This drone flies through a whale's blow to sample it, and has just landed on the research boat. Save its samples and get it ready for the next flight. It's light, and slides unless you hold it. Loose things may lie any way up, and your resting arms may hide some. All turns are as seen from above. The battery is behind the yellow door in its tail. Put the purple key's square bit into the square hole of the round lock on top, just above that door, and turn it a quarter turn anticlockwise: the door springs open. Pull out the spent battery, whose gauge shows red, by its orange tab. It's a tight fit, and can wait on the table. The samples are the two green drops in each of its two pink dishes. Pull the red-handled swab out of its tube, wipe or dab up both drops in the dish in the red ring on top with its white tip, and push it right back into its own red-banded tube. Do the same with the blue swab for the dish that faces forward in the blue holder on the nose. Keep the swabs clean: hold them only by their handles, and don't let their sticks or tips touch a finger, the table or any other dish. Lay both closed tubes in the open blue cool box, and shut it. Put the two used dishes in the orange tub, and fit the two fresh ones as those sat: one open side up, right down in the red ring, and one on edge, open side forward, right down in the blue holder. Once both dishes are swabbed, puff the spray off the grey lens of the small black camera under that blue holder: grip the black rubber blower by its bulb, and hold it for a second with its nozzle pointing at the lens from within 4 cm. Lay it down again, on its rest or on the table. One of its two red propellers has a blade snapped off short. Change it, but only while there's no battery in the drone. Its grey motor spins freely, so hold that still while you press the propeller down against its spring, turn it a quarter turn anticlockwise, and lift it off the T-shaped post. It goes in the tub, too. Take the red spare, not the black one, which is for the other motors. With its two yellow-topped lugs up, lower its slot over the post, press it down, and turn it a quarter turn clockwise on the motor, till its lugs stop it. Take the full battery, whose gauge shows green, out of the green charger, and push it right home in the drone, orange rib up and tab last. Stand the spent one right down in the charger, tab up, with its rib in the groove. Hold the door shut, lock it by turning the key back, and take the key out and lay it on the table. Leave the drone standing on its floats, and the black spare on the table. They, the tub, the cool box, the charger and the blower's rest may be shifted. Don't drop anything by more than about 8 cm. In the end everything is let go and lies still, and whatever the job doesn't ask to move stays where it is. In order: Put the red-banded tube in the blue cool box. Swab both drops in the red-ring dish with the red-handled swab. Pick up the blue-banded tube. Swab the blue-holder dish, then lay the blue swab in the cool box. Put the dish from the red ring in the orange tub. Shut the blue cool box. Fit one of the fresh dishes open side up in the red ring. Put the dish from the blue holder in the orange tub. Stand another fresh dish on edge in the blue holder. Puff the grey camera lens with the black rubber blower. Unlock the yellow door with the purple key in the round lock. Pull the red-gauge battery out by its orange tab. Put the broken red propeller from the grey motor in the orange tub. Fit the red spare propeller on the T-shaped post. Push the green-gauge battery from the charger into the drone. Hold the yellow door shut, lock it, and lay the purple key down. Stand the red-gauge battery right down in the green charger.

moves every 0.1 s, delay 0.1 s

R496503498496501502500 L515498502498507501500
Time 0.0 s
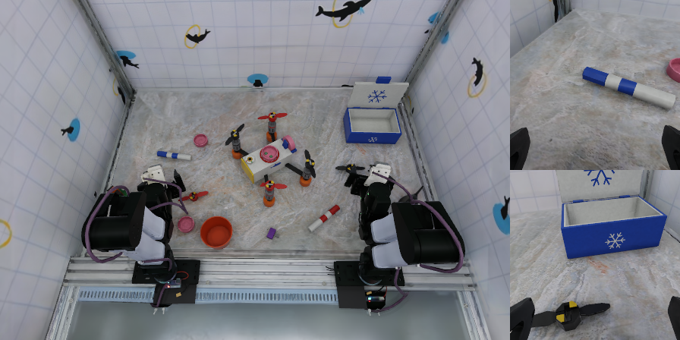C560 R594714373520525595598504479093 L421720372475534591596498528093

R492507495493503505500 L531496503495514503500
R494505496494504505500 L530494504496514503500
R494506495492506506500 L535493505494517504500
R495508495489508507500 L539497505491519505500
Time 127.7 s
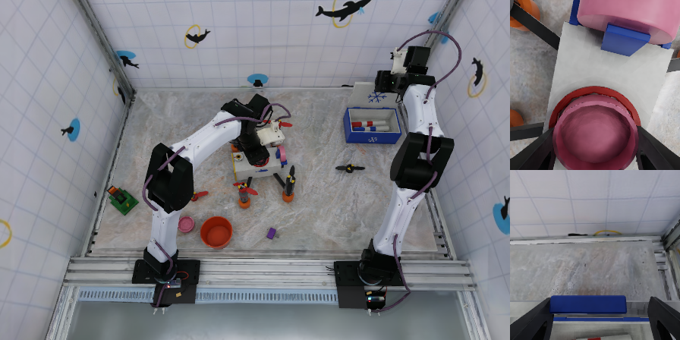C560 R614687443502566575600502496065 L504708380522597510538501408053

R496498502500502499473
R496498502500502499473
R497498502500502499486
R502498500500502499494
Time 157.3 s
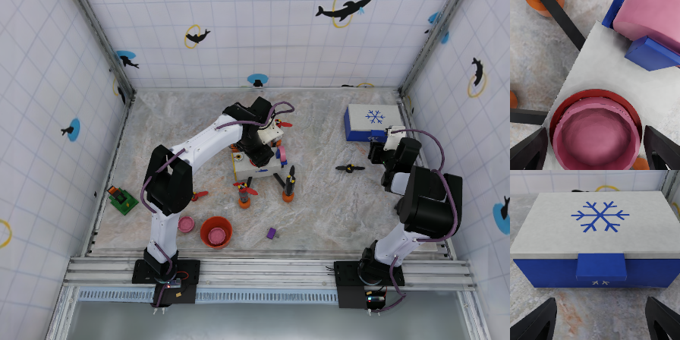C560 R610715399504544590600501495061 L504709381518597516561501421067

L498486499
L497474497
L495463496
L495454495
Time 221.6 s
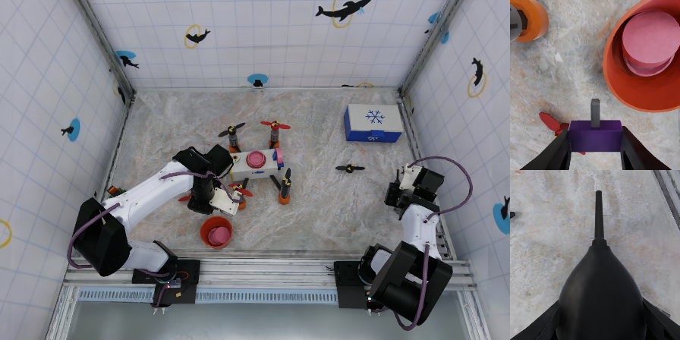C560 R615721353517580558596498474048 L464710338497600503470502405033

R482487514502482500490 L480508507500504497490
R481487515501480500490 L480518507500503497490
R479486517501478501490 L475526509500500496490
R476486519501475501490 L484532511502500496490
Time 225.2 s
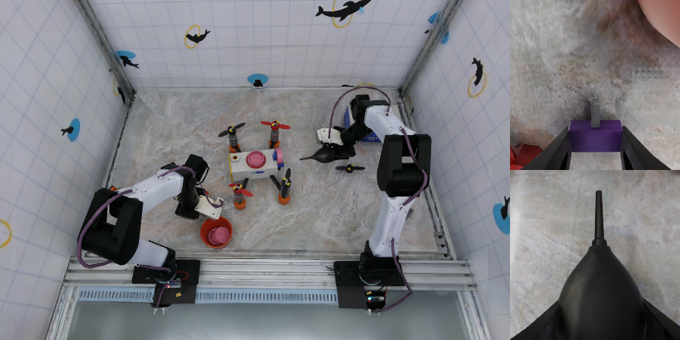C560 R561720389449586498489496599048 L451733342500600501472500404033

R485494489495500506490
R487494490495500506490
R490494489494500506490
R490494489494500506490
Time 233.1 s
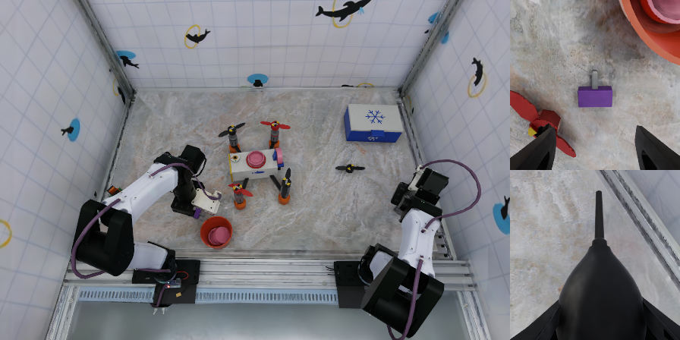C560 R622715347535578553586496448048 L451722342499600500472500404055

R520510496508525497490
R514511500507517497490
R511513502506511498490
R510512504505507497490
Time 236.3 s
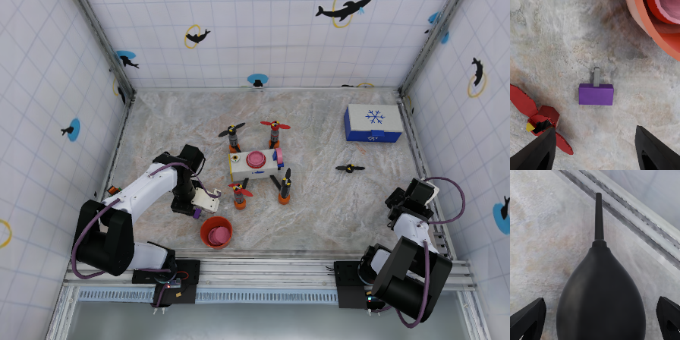C560 R627728345548574547570500428077 L449721342499600500483500402055

R494489494 L493492483493472497500
R489478488 L496492484492472497500
R484469483 L498493485492471497500
R482467480497500502500 L500493487492471497500
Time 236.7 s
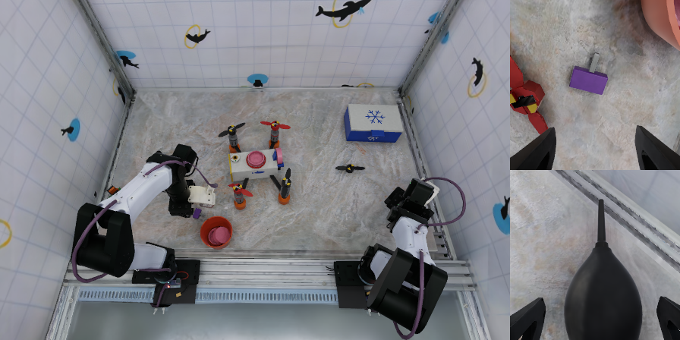C560 R624722344550571550570501429077 L446720340500600496509496401055

R481474485495493504500 L500495487491471497500
R481482490493485507500 L500496488491471497500
R476490498494478508500 L501497489490471497500
R471491506496473508500 L502498489489471497500
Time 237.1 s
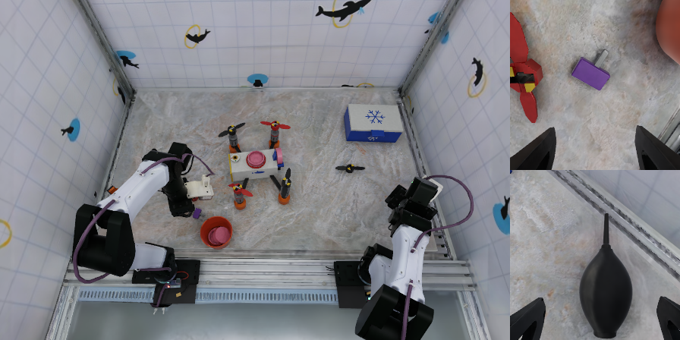C560 R621715342546571552574502432077 L446719340503600494533493406055

R464491514499469508500 L502498489489470497500
R462489518502468507500 L502498489489470497500
R462488520504468507500 L502498489489470497500
R461488521505468506500 L503499490488471497500
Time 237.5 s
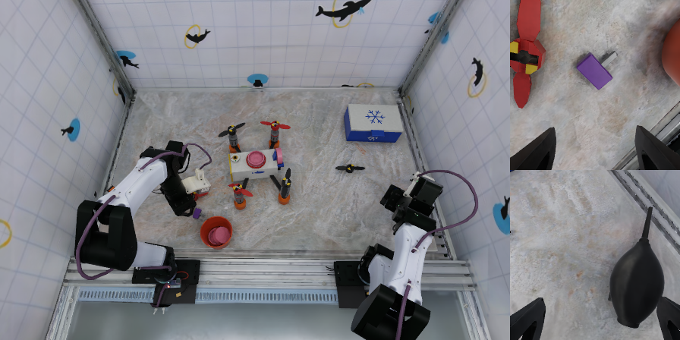C560 R613714346526574562589507455077 L445719340506599489560487421055

R460488522506467506500 L503498490488471497500
R460488523506467506500 L504498490488471497500
R459485524508467506500 L504497490489471498500
R460482526510467505500 L504497491489471498500
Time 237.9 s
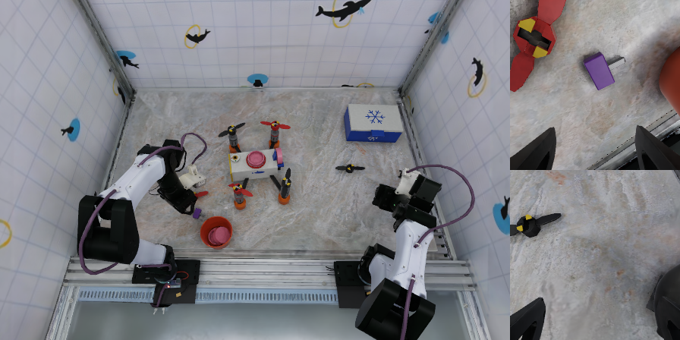C560 R603715350504575566597514479077 L445719340511598485579482442055

R461480526512467505506 L503498491488470498505
R461479526513467505506 L503498492488470497505
R461478526514467505500 L503498492488470497500
R461478526515467505500 L504497492488471497500
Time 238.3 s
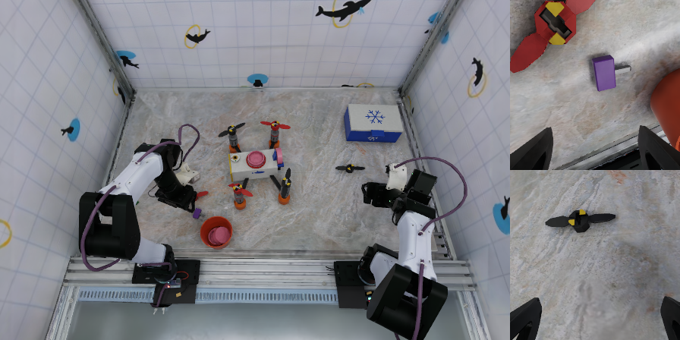C560 R595715355484572567598519503083 L445719341515597482591480464059

R461477525515468505500 L504496492488471497500
R461477524515468506500 L505496493488471497500
R461477523515468506500 L504496493487471497500
R461478522515468507500 L505497493487471497500
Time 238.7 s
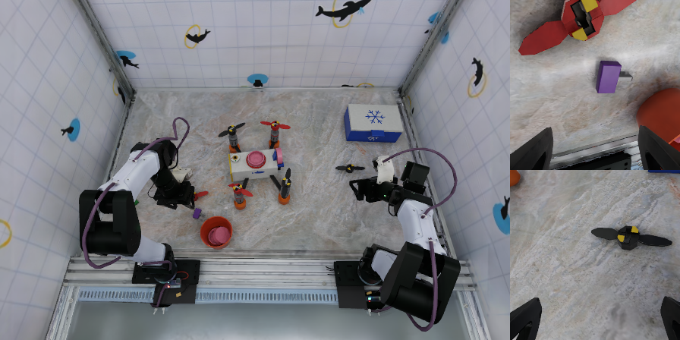C560 R585715361462567564593523530083 L444719341520596481597478491059

R460478521515468507505 L504497493487471497500
R460479520515468508505 L505497493487471497500
R460479519515469508500 L504496494487471497500
R460480518515469509500 L504496494487471497500
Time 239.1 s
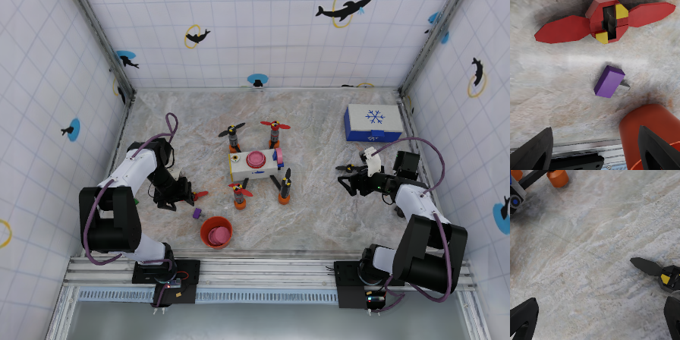C560 R574714368441559554578525558087 L444719342526594480595478523059

R459481516515469509500 L504496495487471497500
R459482515514469510500 L504496495487471496500
R458483514514469510500 L504496495486471496500
R458484513513470511500 L504496496486471496500
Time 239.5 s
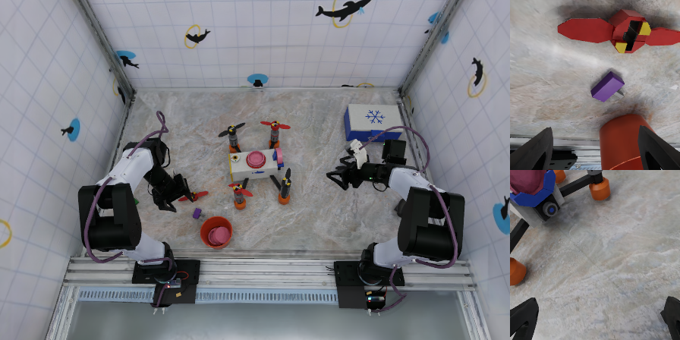C560 R564713373427553543561522576087 L443719343531593481586480547059

R458485511513470512505 L505495496486471496500
R457486509511471513505 L505495496486471496500
R457488506510471513500 L505496496487471496500
R456489504508471514500 L505497497486471496500
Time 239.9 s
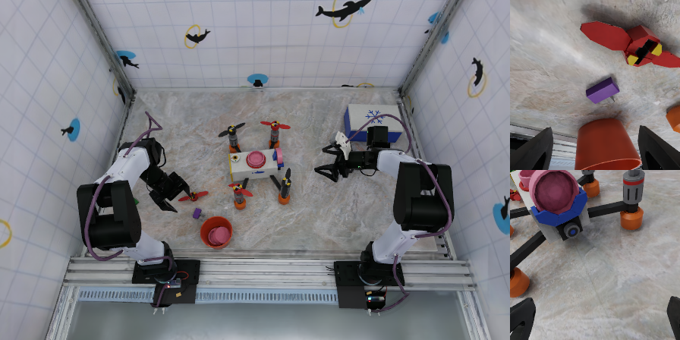C560 R552713380415545527537513592091 L443719344537591482570485570059

R458491500507473514500 L505499496487472496500
R463492496505476513500 L506501496488475496500
R469492492503479512500 L506502496489478496500
R480491491500486511500 L506502495492485496500
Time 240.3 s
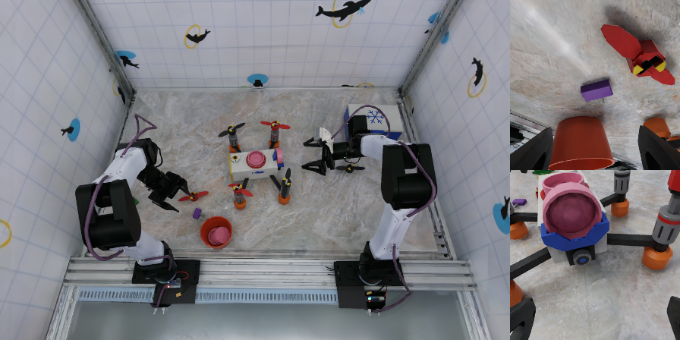C560 R540713385408539509512504599091 L443718345541590485551491586059

R483492490499488511500 L506504494492487496500
R485493489497490510500 L506505492493489496500
R484493491497490510500 L506506492493489496500
R485492491497490510500 L506506491493491496500
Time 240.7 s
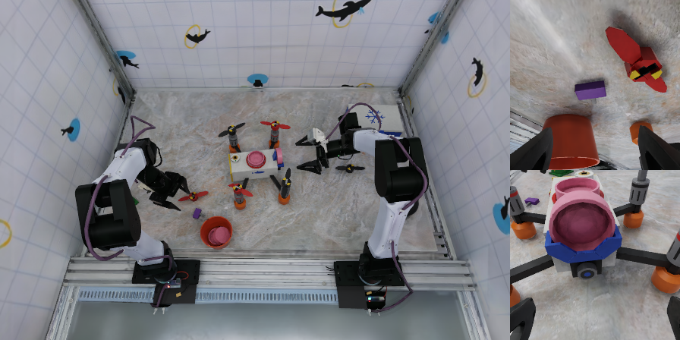C560 R535714385407536501500499600091 L443719346544589486539495592059

R487492491496491510500 L506505492494491496500
R488492492496492509500 L506505492494492496500
R488492491495493509500 L505505491494492496500
R488492491495493509500 L505505492494492496500
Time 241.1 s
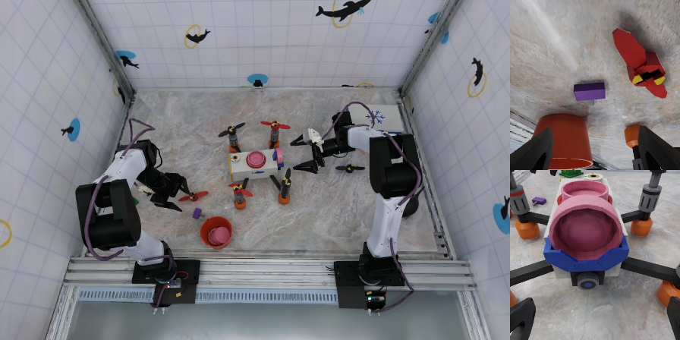C560 R531715385406535495494496600091 L443720346544589487533497594059

R491492491494494509500 L505504491495494496500
R494492492494496508500 L505503491495496496500
R496491492493497508500 L505503491496497496500
R497490492493498508500 L505503491496497496500
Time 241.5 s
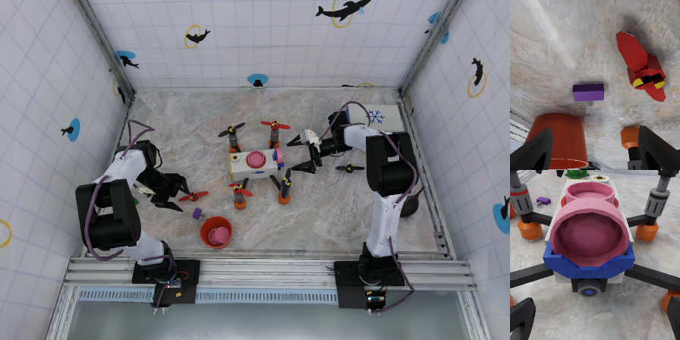C560 R530715385406534493491495599091 L443720346545588488530498595059

R497490492493498508500 L505503491496498496500
R497491492493498508500 L504502492497498497500
R497492493493498507500 L503500495498499498500
R498494494494498505500 L502500497
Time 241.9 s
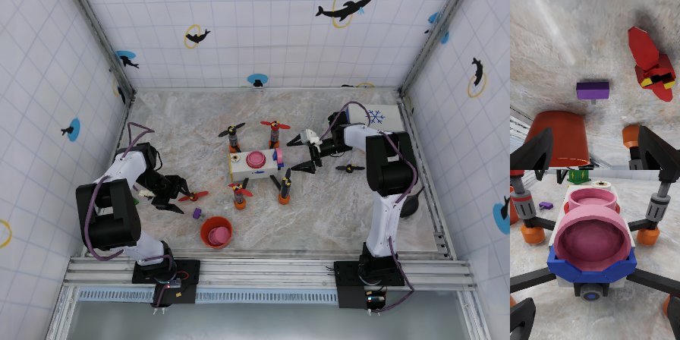C560 R529714384405531492490496599091 L444721344547587486529499596059

R499495496495499503500 L501499498
R499496496497499502500
R500499498
hold
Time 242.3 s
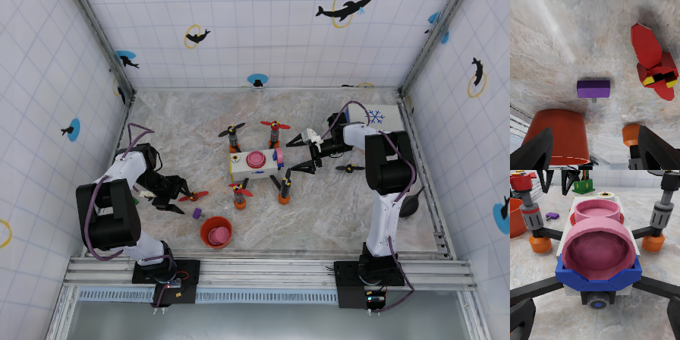C560 R529713383404527489489500599091 L445721344548587486528499596059

hold
hold
hold
hold
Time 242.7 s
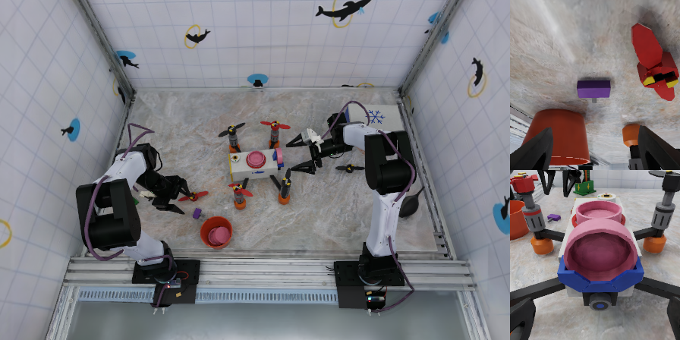C560 R529713383404526489488500599091 L445721344548587486528500596059

R493502501503500500500 L504507500501501500500
R486503501505500500500 L508515502
R482505500505500500500 L510520503
R482506499 L511521508504501500500
R484502502503502499500 L511521509505501500500
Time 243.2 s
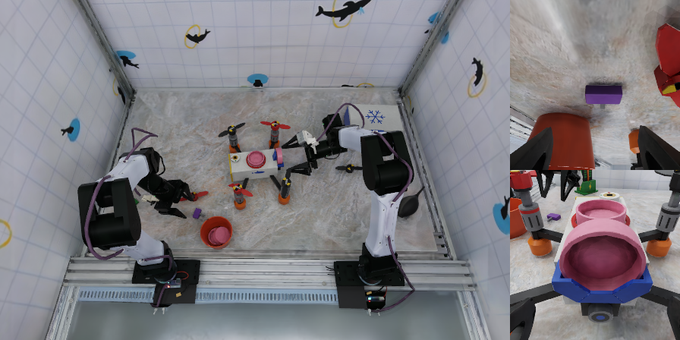C560 R524715381404526487486499599091 L447725341548586484528503596059

R486500504503503499500 L511520509505501500500
R486500503503503499500 L510518509505501500500
R486500503504503499500 L510517509505501500500
R491498504505503498500 L507512510505501500500
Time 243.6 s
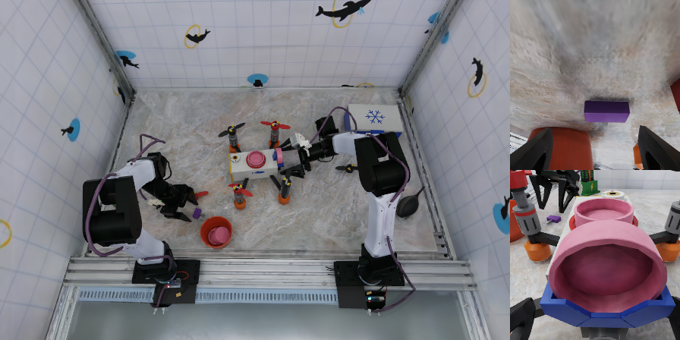C560 R519717381404525486486501599091 L449730341548586484528502596059

R492497505505503498500 L506509509504501500500
R493498505504504498500 L505507508503500500500
R492499503504504498500 L505508505
R493500502503504498500 L505507504
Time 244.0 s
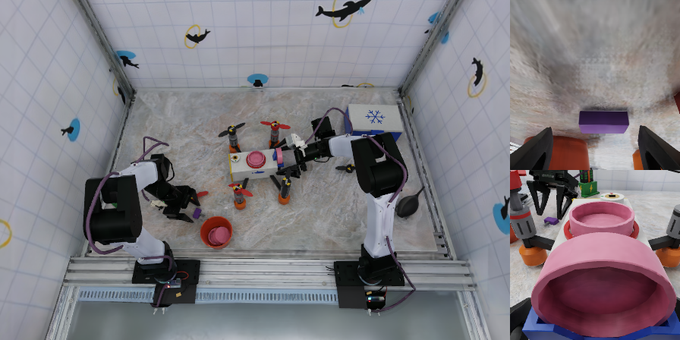C560 R516717381404525486486500599091 L450732341548586484528502596059

R494498502503503498500 L504505505
R494497502501503498500 L503504507503502500500
R495497501501503498500 L503503507503502500500
R496498501501503498500 L503503507503502500500
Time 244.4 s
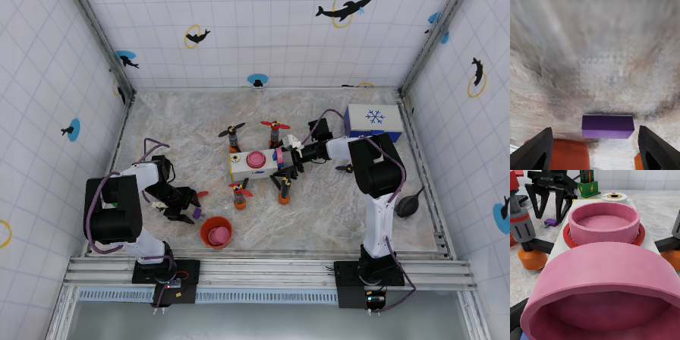C560 R514718380404525485486502599091 L450733340548586484527502596059

R499498502502503498500 L503502507503502500500
R501499503503504498500 L502502506
R501499503503504498500 L501501505
R501499503503503498500 L501500504
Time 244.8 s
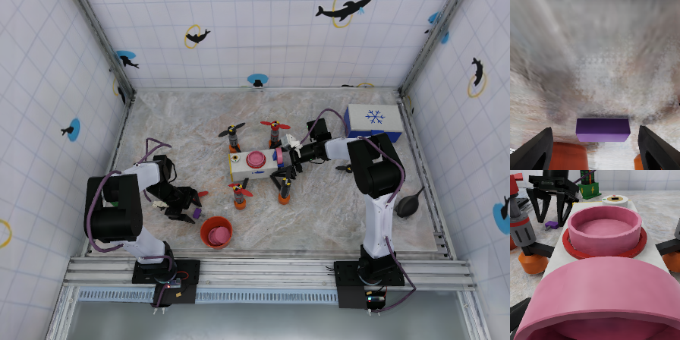C560 R513717380404524485486504599091 L451734341548586485529501596059

R501498503504503498500 L500500503
R501497503504503499500 L500499502
R501496502504502499500
R500493503503501500500 L500499502
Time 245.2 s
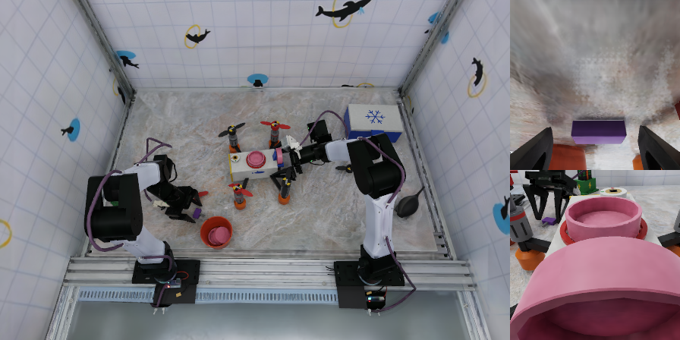C560 R513719380404526487488504599091 L451734342548586485529500596059

R499493503 L500499502
R500496502 L500499502
R500498501 L500499502
hold
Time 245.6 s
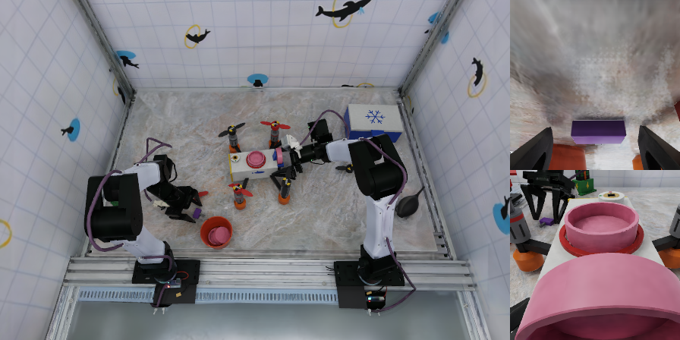C560 R513718380404526488488502599091 L451734342548586485529500596060

hold
hold
hold
hold
R500499501501500500460 L500500499500500500460
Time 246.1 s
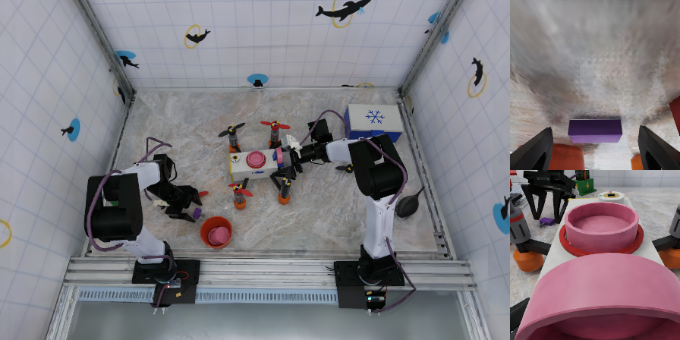C560 R513718380404526488488502599091 L451734342548586486529500596060

R500499501500500500460 L500500499500500500460
R500498500500500500460 L500500499500500500460
R500499500500500500460 L500500499500500500467
R500499500500500500460 L500500499500500500467
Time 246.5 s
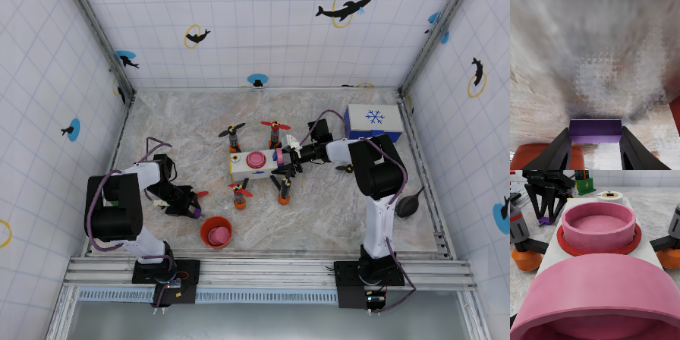C560 R513718381404527489489501599074 L451734342548586486529500596033

L500500499500500500467
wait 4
L500488499
L500476499
L500469501504504500490
L501465501508508499490
L503471500511513499490
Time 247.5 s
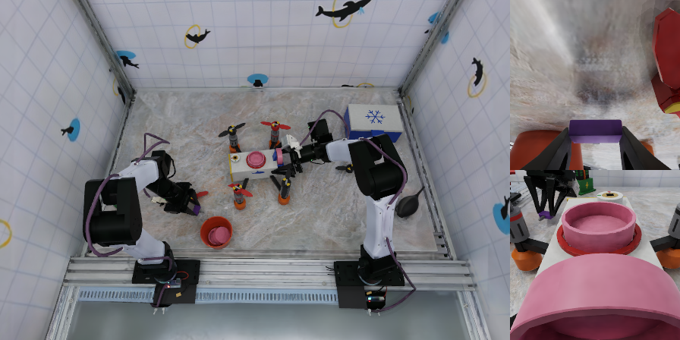C560 R513718381404527489489501599074 L451729344548587488529497596033

L505475499514518499490
R502498503500499500490 L506478503516520498490
R505498505500497500490 L507479508519521498490
R507498507499496500490 L508480512520522498490
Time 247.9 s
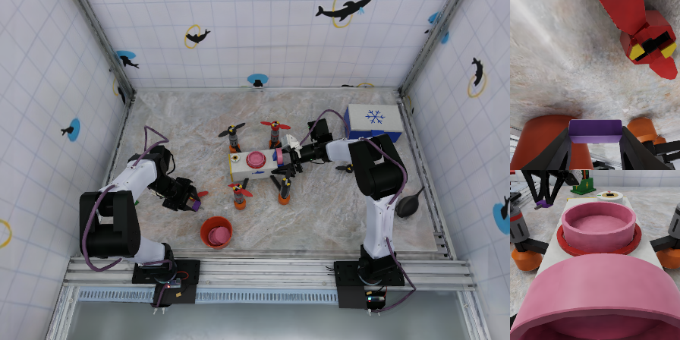C560 R513717381405528488488501599074 L453722345548588493544483588033

R507500507498495501490 L509480514521523498490
R510502507498495502490 L510480517522523498490
R512504507497495503490 L510480518523522498490
R510504503497496504490 L511480520525522498490
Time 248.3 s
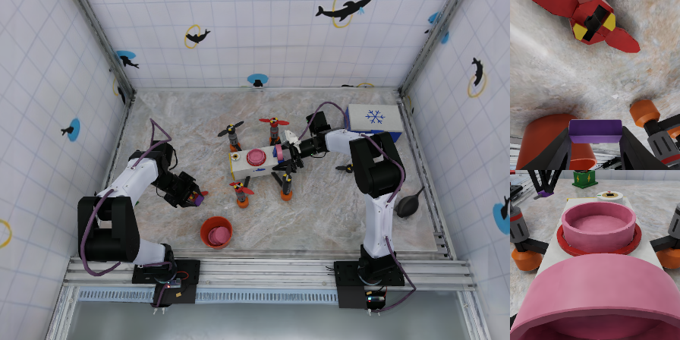C560 R514716383406532485485501599074 L456718347548588497558471576033

R508505500497497505490 L511480523526522497490
R505505498497498506490 L511479526527522497490
R503505499497498506490 L511478527528522497490
R502505499497498506490 L512478527529523497490
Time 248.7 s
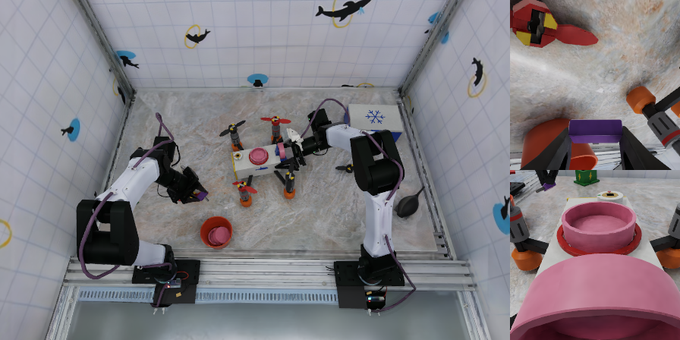C560 R516716384407533484484501599074 L459715351550586502570458557033

R502505499497498506490 L513477527529523497490
R502504499498499505490 L513475527529523498490
R500503499498499503490 L513474528530523498490
R499501498 L514475528530523497490
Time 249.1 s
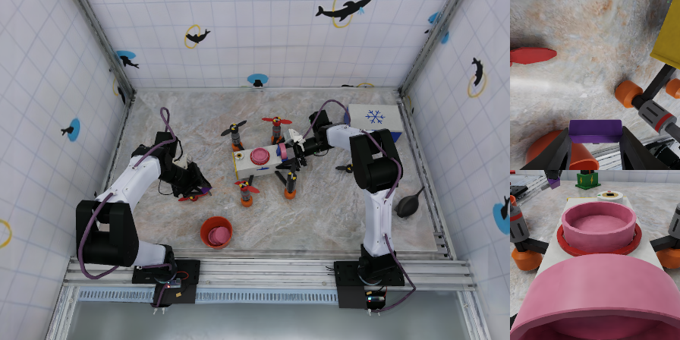C560 R517717384406530483483501598074 L462711355553584507578448534033

R499501498 L514475528530522497490
R498500498 L515475528530522497490
R498500498 L515474529530523497490
R499500498 L515474529531523497490
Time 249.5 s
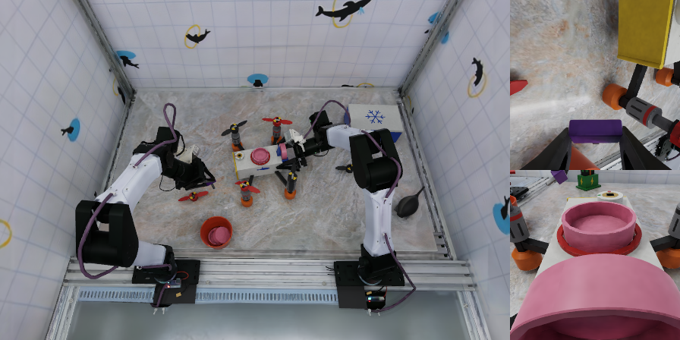C560 R517717385406529483482501598074 L465707359557581513581442507033

L515475528530523497490
L516478527529523497490
L517478527529523497490
L517478528529523497490
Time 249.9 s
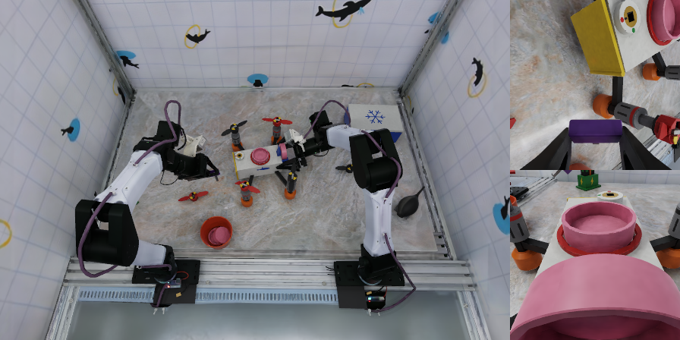C560 R517717385406529483482501598074 L470702364563576518577441476033

L517477527530522497490
L517477527530522497490
L517478526530522497490
L518478527530523497490
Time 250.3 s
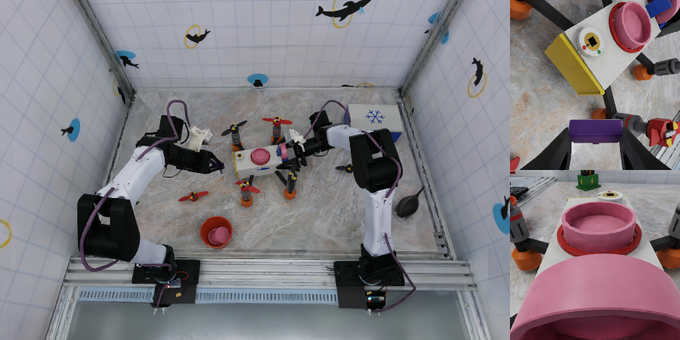C560 R517717385406529483482501598074 L474698369568571520569447451033

L518478527531523497490
L518477526531522497490
L518477525531522496490
L519478524531522496490
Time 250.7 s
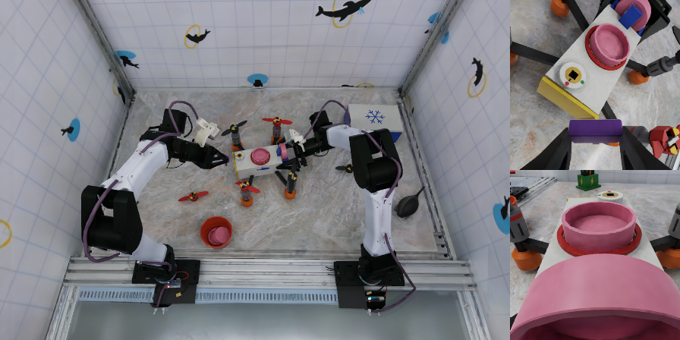C560 R517717385406529483482501598074 L477696373573566520558457431033

L519480524531522496490
L518483523531522497490
L517484522531522496490
L514488520531522496490
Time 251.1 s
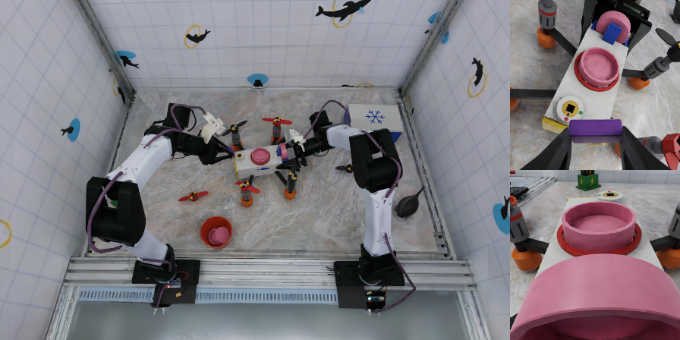C560 R517717385406529483482501598074 L482693377578560518543472414033

L513492517531522496490
L510497514527518497490
L508500512522514497490
L506500511518510497490
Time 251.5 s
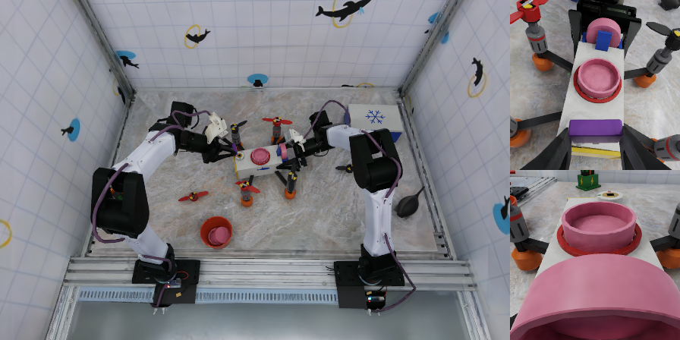C560 R517717385406529483482501598074 L484695380581556516527488404033

L505502509514507497490
L504505507510505497490
L503508505508504497490
L503510505506504498490
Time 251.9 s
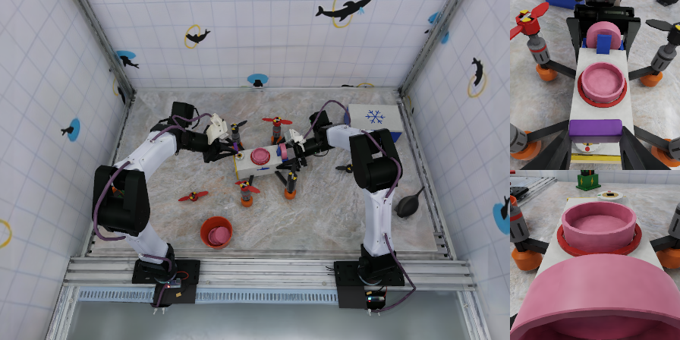C560 R517717385406529483482501598074 L485696381583554516522496402033

L502508505506503498490
L502505505506503498490
L502502504506502498490
L502501504505502498490
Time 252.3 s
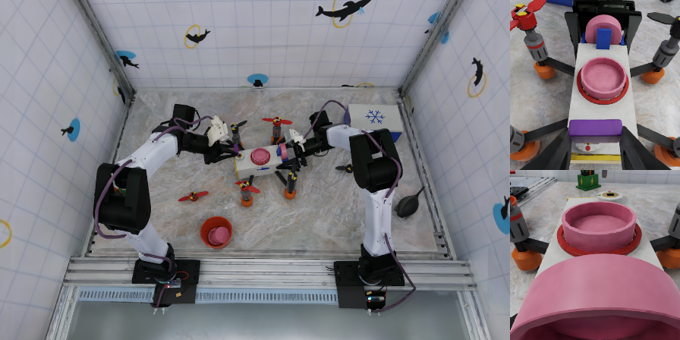C560 R517717385406529483482501598074 L485698381583554516521497402033

L502501504505502498490
L502500504505502498490
L501501503504502498490
L501501502503502499490
